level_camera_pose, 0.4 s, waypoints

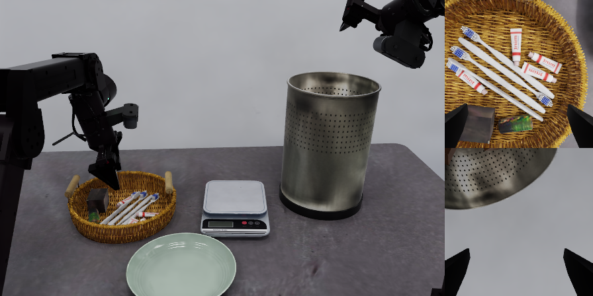R 272 133 800, -29 47 83, -91 -41 -8, 87. L -230 422 765, 22 97 4, 19 0 -98, 86. Camera 545, 0 42 91, 100 0 0
R568533450471547583409459492087 L443605441522597504519500402086

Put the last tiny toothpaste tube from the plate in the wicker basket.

R568533450471547583409459492088 L442605440526597503517499401088
